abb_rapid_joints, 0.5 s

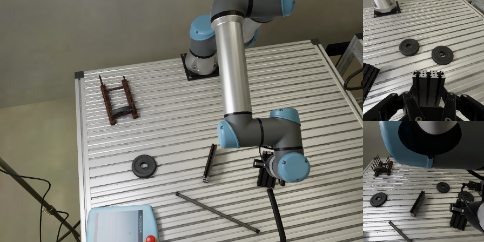R joints 83 -56 80 -87 -84 10, 583 87 89, -43 15 -89, 34 94 -1, 61. Camera 997 -316 1126, -53 12 -84, 22 98 0
MoveAbsJ [82.6,-56.3,79.8,-87.0,-83.9,10.5], vmax, fine, tool0;
g_MoveTo 61.5;

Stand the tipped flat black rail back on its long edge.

MoveAbsJ [81.0,-35.8,50.3,-48.6,-80.5,5.2], vmax, fine, tool0;
g_MoveTo 50.2;
